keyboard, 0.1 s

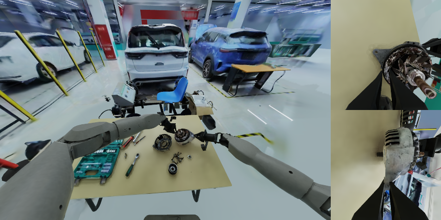R 246 650 444, -74 49 47, -46 -87 18, 9. L 84 656 482, 59 81 -5, 70 -53 -48, 17. Base. Camera 724, 0 64 77, 100 0 0

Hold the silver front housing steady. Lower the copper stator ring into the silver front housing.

R> x9 L> a1 f2 x1
